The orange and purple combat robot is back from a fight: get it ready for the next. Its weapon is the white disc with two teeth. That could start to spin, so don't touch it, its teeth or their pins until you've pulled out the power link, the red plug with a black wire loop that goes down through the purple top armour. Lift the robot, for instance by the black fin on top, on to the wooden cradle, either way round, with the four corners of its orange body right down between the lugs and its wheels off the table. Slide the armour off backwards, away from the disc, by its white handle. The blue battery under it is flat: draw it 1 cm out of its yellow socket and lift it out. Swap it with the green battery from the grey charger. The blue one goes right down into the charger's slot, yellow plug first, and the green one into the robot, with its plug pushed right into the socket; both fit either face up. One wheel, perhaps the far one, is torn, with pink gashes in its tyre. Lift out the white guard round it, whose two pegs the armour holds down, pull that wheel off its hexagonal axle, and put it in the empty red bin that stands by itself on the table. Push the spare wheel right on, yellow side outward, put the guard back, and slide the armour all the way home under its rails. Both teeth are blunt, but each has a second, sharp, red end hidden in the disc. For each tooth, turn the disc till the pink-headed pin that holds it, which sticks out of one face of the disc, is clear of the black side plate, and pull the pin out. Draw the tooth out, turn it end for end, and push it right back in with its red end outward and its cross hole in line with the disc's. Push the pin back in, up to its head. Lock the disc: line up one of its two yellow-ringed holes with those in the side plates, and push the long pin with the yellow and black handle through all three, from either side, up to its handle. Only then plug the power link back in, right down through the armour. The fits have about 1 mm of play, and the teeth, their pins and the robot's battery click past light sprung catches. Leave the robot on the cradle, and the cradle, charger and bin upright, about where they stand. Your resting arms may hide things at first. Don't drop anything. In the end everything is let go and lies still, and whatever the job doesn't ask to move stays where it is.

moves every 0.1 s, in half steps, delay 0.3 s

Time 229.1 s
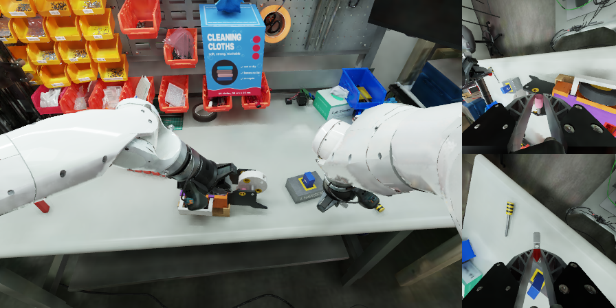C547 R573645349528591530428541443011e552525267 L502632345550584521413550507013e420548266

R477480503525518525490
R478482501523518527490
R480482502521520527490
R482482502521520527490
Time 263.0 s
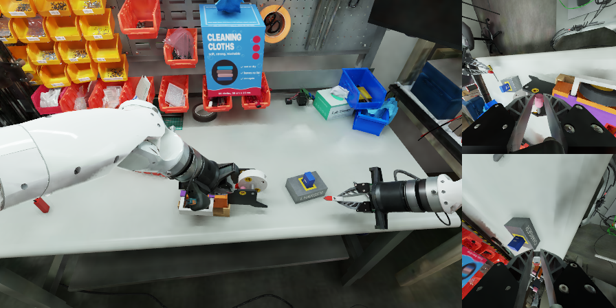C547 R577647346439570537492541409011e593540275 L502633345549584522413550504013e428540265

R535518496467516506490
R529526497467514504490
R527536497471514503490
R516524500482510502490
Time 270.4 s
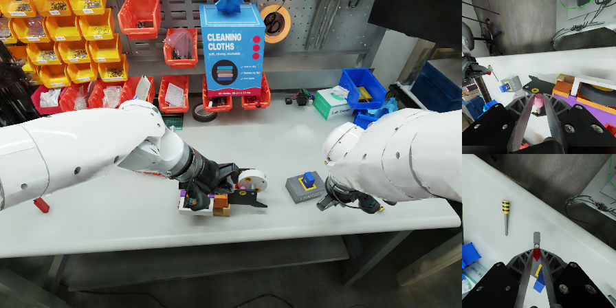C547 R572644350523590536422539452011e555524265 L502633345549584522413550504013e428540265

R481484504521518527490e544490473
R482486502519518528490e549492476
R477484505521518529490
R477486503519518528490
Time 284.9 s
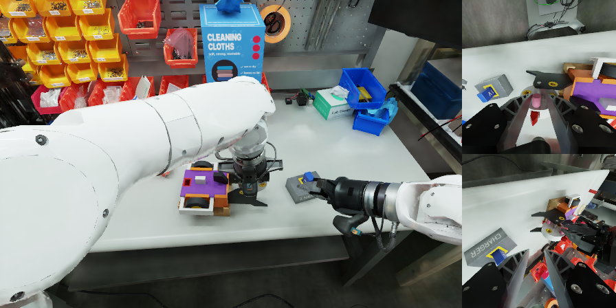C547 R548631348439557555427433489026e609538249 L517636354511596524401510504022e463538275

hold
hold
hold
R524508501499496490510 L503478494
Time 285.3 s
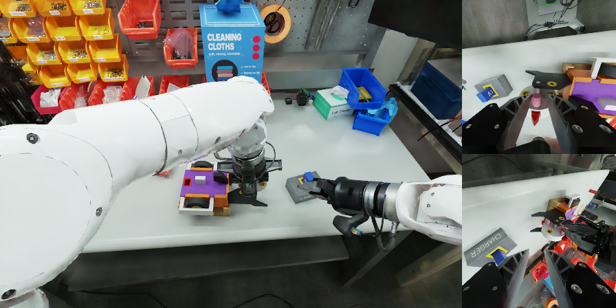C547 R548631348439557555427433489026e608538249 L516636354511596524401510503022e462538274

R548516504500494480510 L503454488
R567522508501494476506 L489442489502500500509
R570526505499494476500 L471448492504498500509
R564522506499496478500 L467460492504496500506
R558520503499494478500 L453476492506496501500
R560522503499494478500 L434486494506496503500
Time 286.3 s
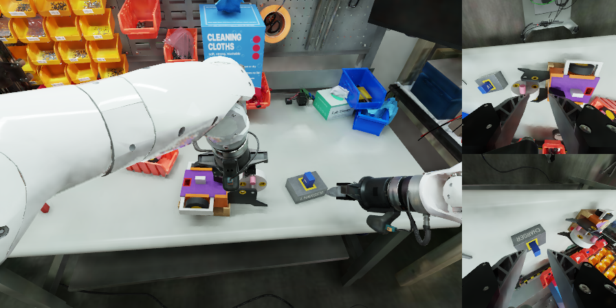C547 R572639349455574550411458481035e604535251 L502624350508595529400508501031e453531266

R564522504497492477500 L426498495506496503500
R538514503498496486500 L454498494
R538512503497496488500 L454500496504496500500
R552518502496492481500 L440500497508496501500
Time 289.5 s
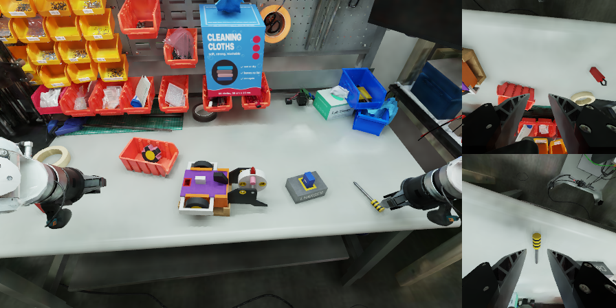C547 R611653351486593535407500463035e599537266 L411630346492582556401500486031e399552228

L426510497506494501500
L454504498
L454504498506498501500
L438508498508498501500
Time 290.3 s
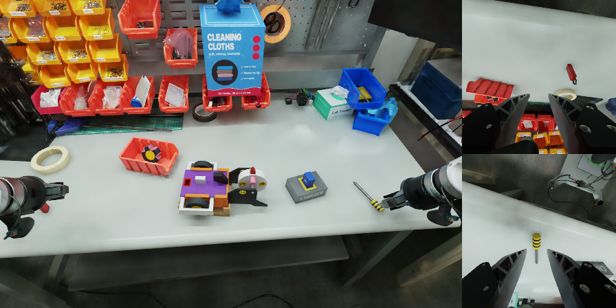C547 R611653351486593535407500463035e599537266 L389633345489578562402500482031e393564220

L434520496506494501500
L456512499
L466516498504498500500
L472520499
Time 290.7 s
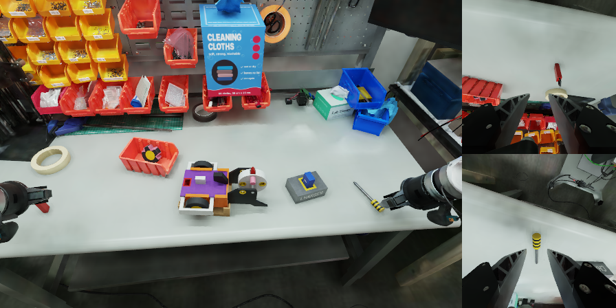C547 R611653351486593535407500463035e599537266 L379636345487575565402499480031e393566218

L472524497502496500500
L478516499
L482514500502498500500
L486510500
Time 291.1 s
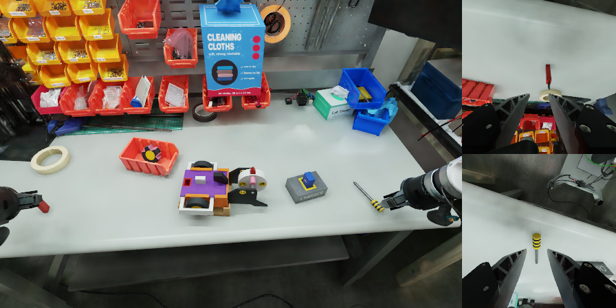C547 R611653351486593535407500463035e599537266 L373639344485574566402500479031e392568218

L488512499
L490512499502498500500
L490514499
L490514499
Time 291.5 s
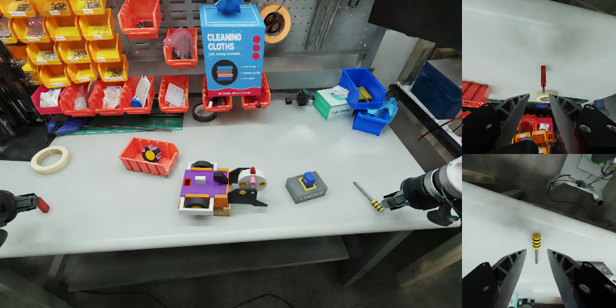C547 R611653351486593535407500463035e599537266 L370641344485573567402499478031e392569218

L494508501
L496504500
hold
hold
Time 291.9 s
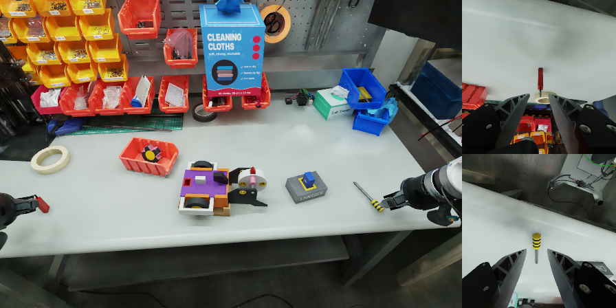C547 R611653351486593535407500463035e599537266 L369644344484573567402499478031e392570218

L498496502
L498496502
hold
hold
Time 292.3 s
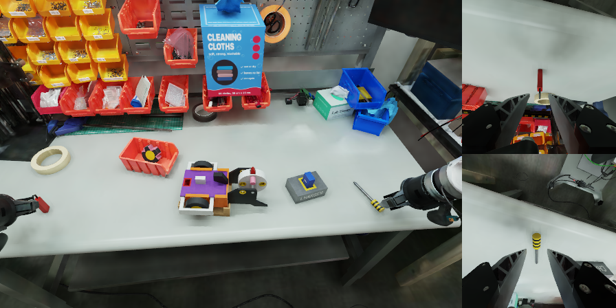C547 R611653351486593535407500463035e599537266 L369644344484573567403500478031e392570218

hold
R500518504
R497532506498500500500
R497528506
R499520508
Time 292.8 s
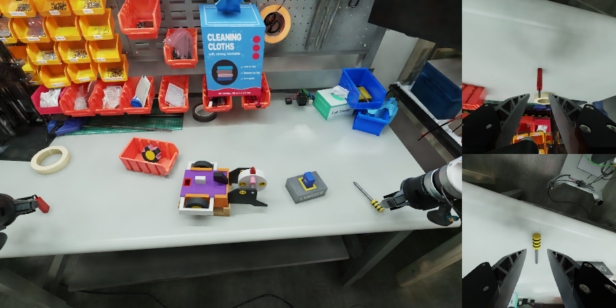C547 R611654351486593535407500463035e599538267 L369644344484572567403500478031e392570218

R499518508
R499518508
R499514508
R499510506
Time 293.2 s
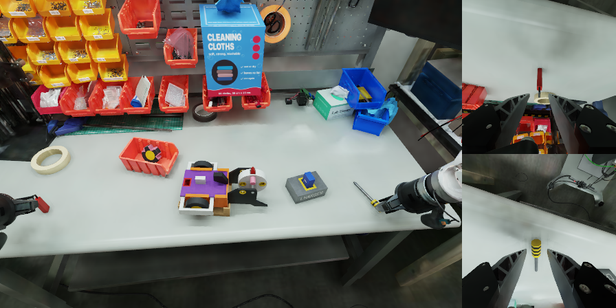C547 R610660352486593534407500463035e600541269 L369644344484572567403500478031e392570218

R499510506
R499512508
R499510508
R499504506
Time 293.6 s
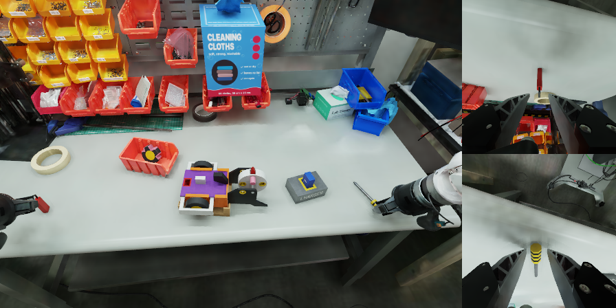C547 R610662353486593534407500463035e600543271 L369644344484572567403500478031e392570218

R500500504
hold
hold
hold
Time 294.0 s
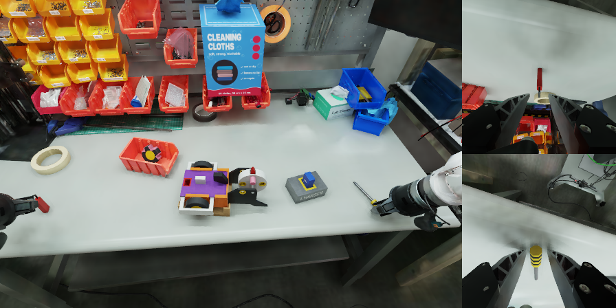C547 R610664353486593534407500463035e601544272 L369644344484572567403500478031e392570218

hold
R500498502500500500465
R500498502500500500465
R500498502500500500479
R500500500500500500483
R502500500500500500483
R502500500500500500483
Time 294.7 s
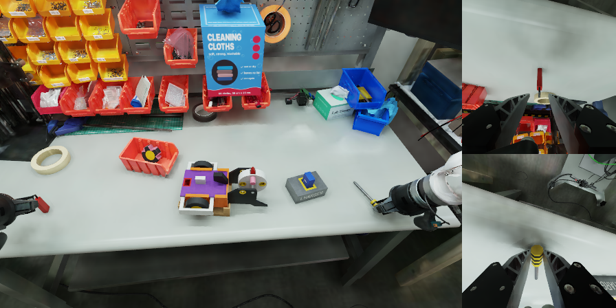C547 R610664353486593534407500463018e600543271 L369644344484572567403500478031e392570218

R500470500
R496442498
R465428488502506500490
R437434472502510502490
R426454467500508504490
R433470470500508502490
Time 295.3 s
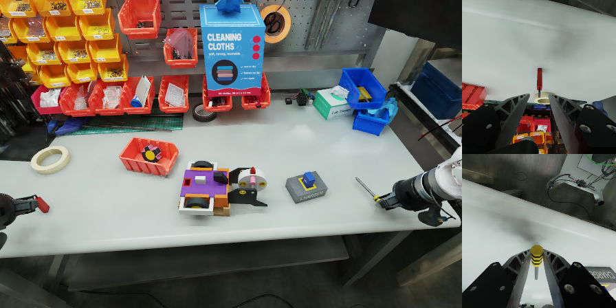C547 R608655353487593535406500465018e598538268 L369644344484572567403500478031e392570218

R433478470500508502490
R454484480
R456486480500504502490
R444484477502506502490
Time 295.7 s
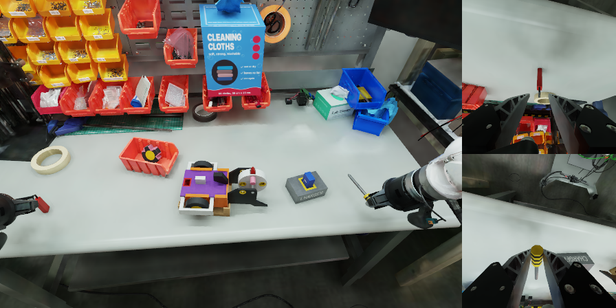C547 R593647346487592536404497472018e592530260 L369644344484572567403500478031e392570218

R431482473502506502490e482480466
R454490480e491488477
R454492480500502500490
R442490477502506502490
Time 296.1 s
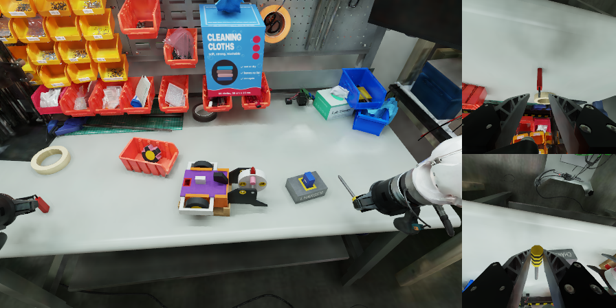C547 R583644342487592537403496476018e588526255 L369644344484572567403500478031e392570218

R429488471502506502490
R454492480
R454494482502502500490
R444494479502506502490
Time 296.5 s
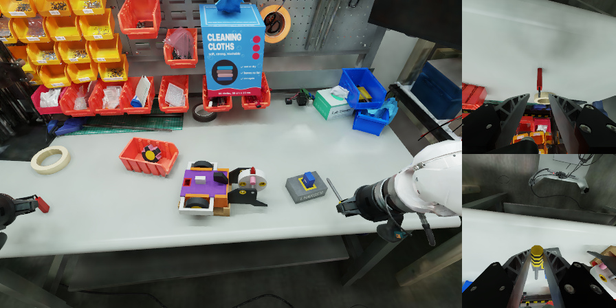C547 R572643337487592538402495480018e585523250 L369644344484572567403500478031e392570218

R429494471500506502490
R454496482
R454496482502504500490e492496487
R442496479502508502490e490494487
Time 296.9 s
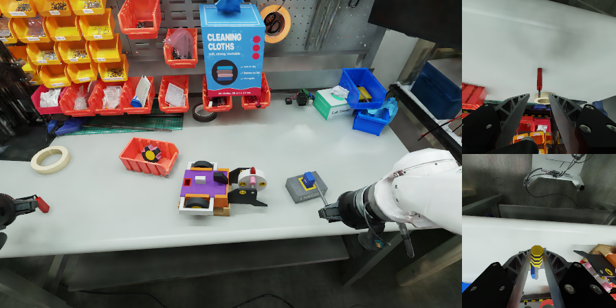C547 R561642333488591538401493484018e580521247 L369644344484572567403500478031e392570218

R427496471501504504490
R454498482
R454500482502502500490
R442498481502508502490
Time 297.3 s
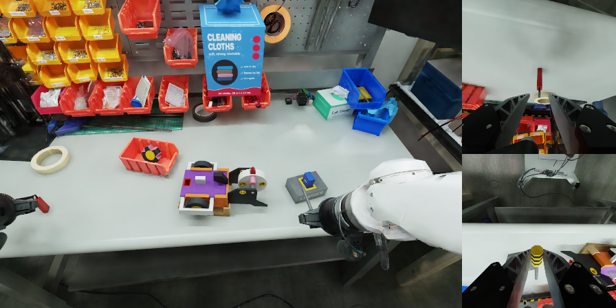C547 R550641329488591540401491489018e576519245 L369644344484572567403500478031e392570218

R431500471500506502490
R454498482
R454500484502502500490
R442500483502506502490e485498506
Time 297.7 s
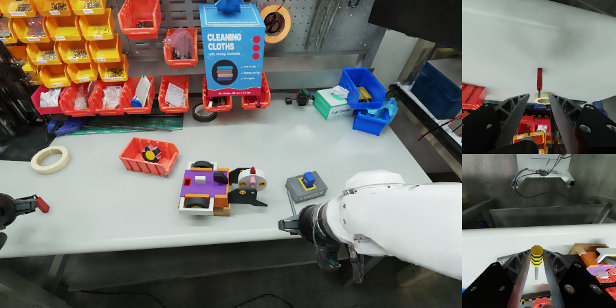C547 R539641325488591541401490493018e571518244 L369644344484572567403500478031e392570218

R430504475500506502490e482500512
R450502482
R451504486502502500490
R443504489502506500490
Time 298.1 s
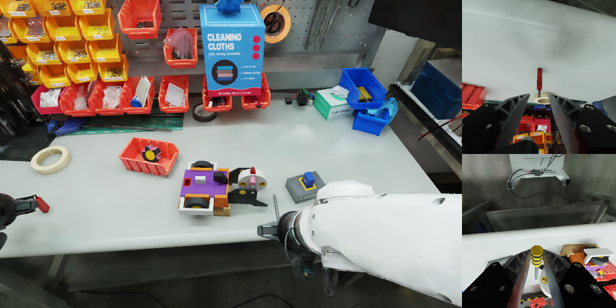C547 R528641321488590541401488498018e566517245 L369644344484572567403500478031e392570218

R439506484502504502490
R455502490e486502516
R468504500500502500490e489504523
R469504510
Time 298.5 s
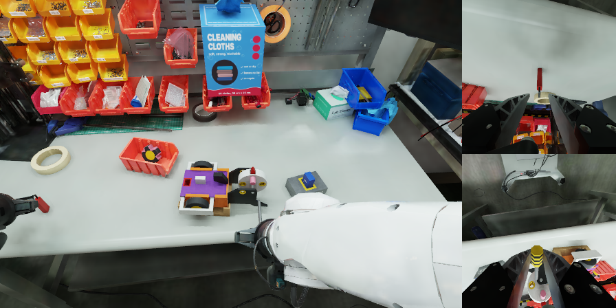C547 R519642319489590542401487501018e562517247 L369644344484572567403500478031e392570218

R474504513
R480504512502502500490
R487502508
R493500509
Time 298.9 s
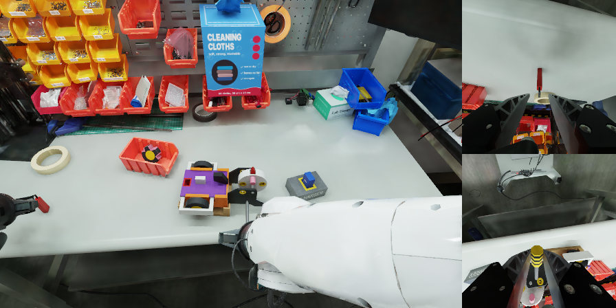C547 R511643319488590543401486502018e558518251 L369644344484572567403500478031e392570218

R498500514
R502500516
R502500516
R501500512e506504513
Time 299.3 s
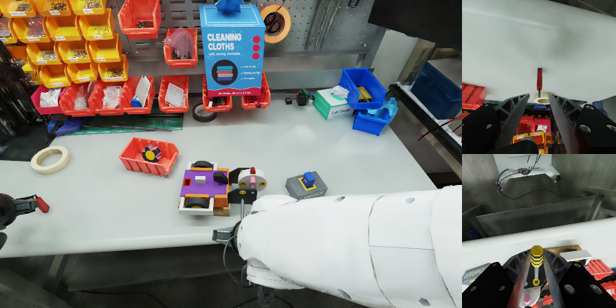C547 R509643321488589543401486503018e556519253 L369644344484572567403500478031e392570218

R501500506e507502509
hold
hold
hold
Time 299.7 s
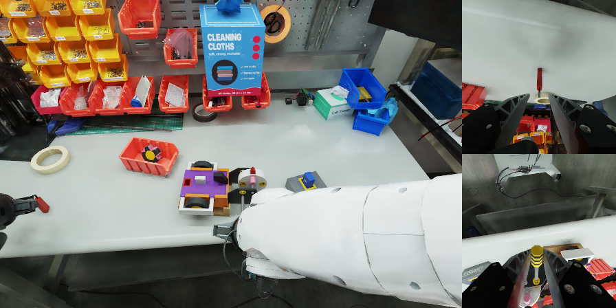C547 R509644323489589543401486503018e556519254 L369644344484572567403500478031e392570218

hold
R501498506
R501500510
R501502508
R501502506
R501500510
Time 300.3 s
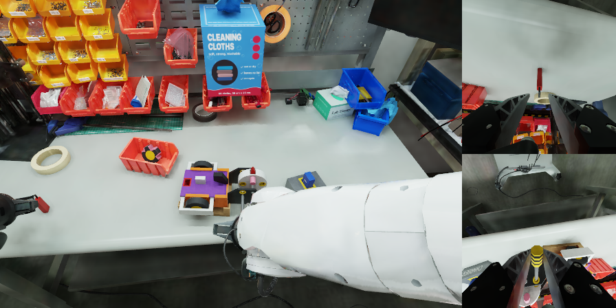C547 R509643324489589544401486503018e557519255 L369644344484572567403500478031e392570218

R501500512
R501502512
R501502510
R503502512
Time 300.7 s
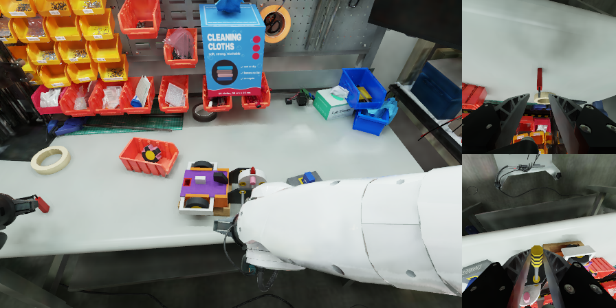C547 R509643326489589544401486503018e556520256 L369644344484572567403500478031e392570218

R501502512
R501500512
R501500512e509504511
R501502512e509504511
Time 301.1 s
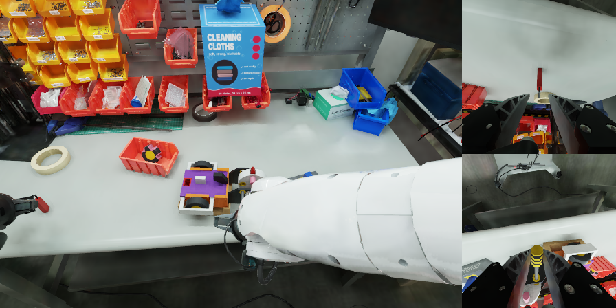C547 R509643329489589544401486503018e556520258 L369644344484572567403500478031e392570218

R501500512
R502500514
R501500512
R501502512
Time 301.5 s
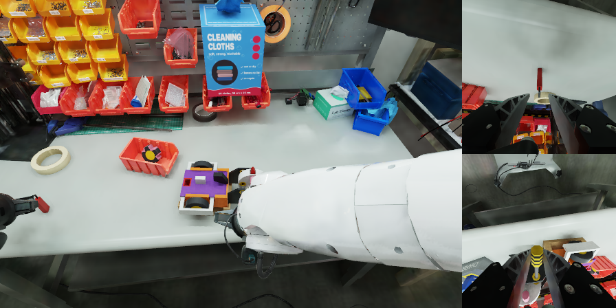C547 R509643331489589544401486502018e557521260 L369644344484572567403500478031e392570218

R501502512
R501500510
R501500512
R502502514
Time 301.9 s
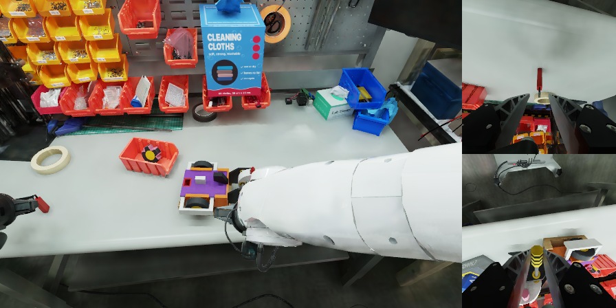C547 R510643334489589544401486503018e557522261 L369644344484572567403500478031e392570218

R501502512
R501502510
R501500512
R501500512
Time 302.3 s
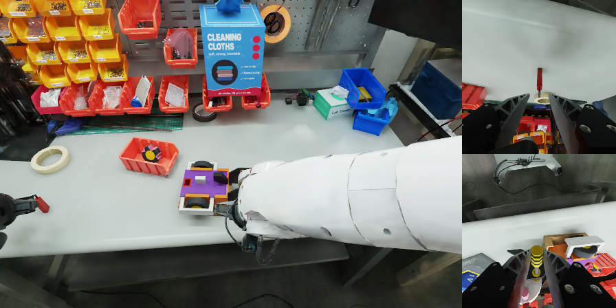C547 R510643336489589544401486503018e557522262 L369644344484572567403500478031e392570218

R501502512e509504511
R500502514e509506511
R501500512
R501500510
